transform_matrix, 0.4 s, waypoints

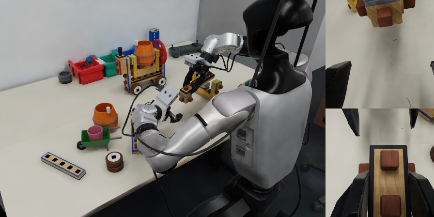R 287 16 144, -5 64 -77, 99 15 6, 31. L 275 93 95, 26 -89 -37, -95 -16 -28, 71. Camera -325 574 625, 67 -49 -57, -59 -81 0
right matrix: -0.154 0.987 -0.047 0.287 0.752 0.148 0.642 0.016 0.641 0.064 -0.765 0.144; gripper: 0.031
left matrix: -0.184 -0.947 0.263 0.275 -0.428 -0.164 -0.889 0.093 0.885 -0.276 -0.375 0.095; gripper: 0.071

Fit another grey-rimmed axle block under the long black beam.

right matrix: 0.129 0.970 -0.207 0.267 0.603 0.089 0.793 -0.017 0.788 -0.228 -0.573 0.179; gripper: 0.000
left matrix: -0.676 -0.638 0.370 0.261 -0.447 -0.044 -0.893 0.084 0.586 -0.769 -0.255 0.121; gripper: 0.061
